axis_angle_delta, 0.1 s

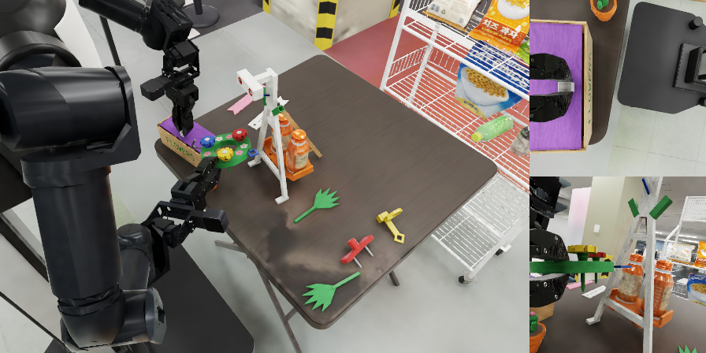R 303 -21 9, 88 46 -12, 0 -26 -97, 16. L 326 202 -67, -17 -3 -99, -18 98 0, 14. Camera -38 -644 820, 39 49 -78, 78 -63 0

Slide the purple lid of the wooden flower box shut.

right position: 0.0 0.0 0.0; rotation: 0.31 -0.90 0.31 0.1; gripper: 0.0
left position: -1.0 -0.2 0.0; rotation: -0.37 0.93 0.02 0.1; gripper: 0.0
